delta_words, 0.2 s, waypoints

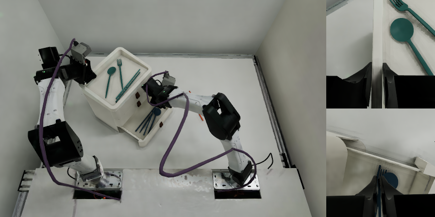R -12 892 556, 0 77 64, 92 25 -30, 3. L -295 697 575, 48 51 71, 83 -1 -56, 16. Camera 964, 2 87 50, 100 -2 0

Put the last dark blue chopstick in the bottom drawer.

R right 3 down 13 away 1 cw 1 tipright 1 close 3 L right 0 tipaway 0 close 16
